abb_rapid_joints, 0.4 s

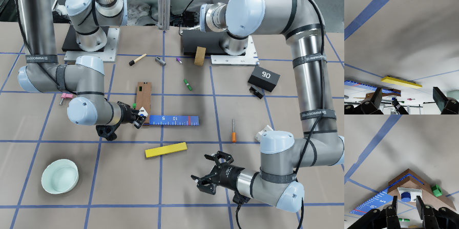R joints 94 -64 103 -104 -64 43, 459 -92 57, -43 43 -80, -70 -71 0, 37. L joints -86 -143 -60 -104 54 -37, 670 130 65, -44 -62 -64, 81 -58 0, 87. Camera 891 -2 803, -51 5 -86, 1 100 5
T_ROB_R: MoveAbsJ [93.6,-64.0,103.0,-103.7,-64.2,42.5], vmax, fine, tool0;
T_ROB_R: g_MoveTo 36.8;
T_ROB_L: MoveAbsJ [-85.7,-142.6,-59.7,-103.7,53.9,-37.4], vmax, fine, tool0;
T_ROB_L: g_MoveTo 87.3;

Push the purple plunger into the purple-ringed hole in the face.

T_ROB_R: MoveAbsJ [93.6,-69.6,99.4,-94.9,-64.2,42.5], vmax, fine, tool0;
T_ROB_R: g_MoveTo 78.9;
T_ROB_L: g_MoveTo 87.6;
